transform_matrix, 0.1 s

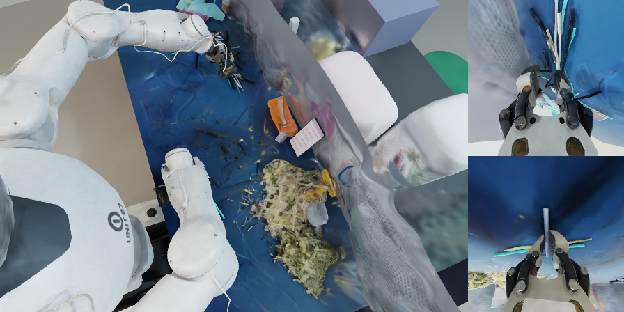R 242 147 12, 0 0 -100, 1 100 0, 6. L 538 585 101, 54 7 -84, -84 6 -53, 25. Camera 298 -113 943, 13 33 -94, 93 -36 0
right matrix: -1.000 0.008 0.001 0.242 0.008 1.000 -0.005 0.147 -0.001 -0.005 -1.000 0.012; gripper: 0.006
left matrix: -0.014 -0.843 0.538 0.538 -0.995 0.062 0.072 0.585 -0.094 -0.535 -0.840 0.101; gripper: 0.025

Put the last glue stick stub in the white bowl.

right matrix: -1.000 0.008 0.001 0.242 0.008 1.000 -0.005 0.148 -0.001 -0.005 -1.000 0.024; gripper: 0.000
left matrix: -0.013 -0.843 0.538 0.538 -0.995 0.062 0.072 0.585 -0.094 -0.535 -0.840 0.102; gripper: 0.026
